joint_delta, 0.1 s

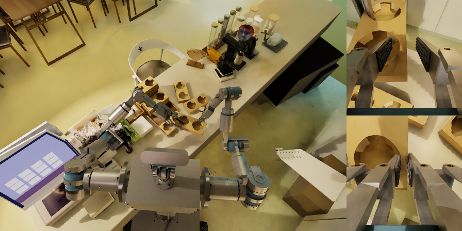R joints 154 -91 -94 -76 21 134 -54, 479 -186 204, 6 20 -98, 95 -31 0, 10. L joints -132 -93 131 -80 -71 84 55, 427 -66 208, -24 -76 -60, -95 31 -1, 40. Camera -162 -34 1406, 48 2 -87, 7 -100 2

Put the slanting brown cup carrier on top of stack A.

R500500500500500500500497 L502501503496504497498501
